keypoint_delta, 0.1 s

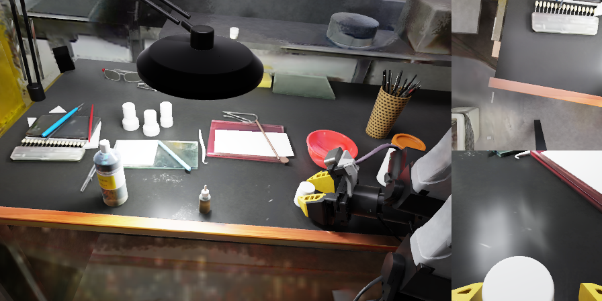R 206 455 438, -80 35 48, 50 -3 86, 50. L -417 181 360, -7 89 45, 99 1 15, 94. Camera 484, 5 63 77, 100 -8 0

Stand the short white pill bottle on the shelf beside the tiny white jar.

R499500495501496502497500495 L500500500
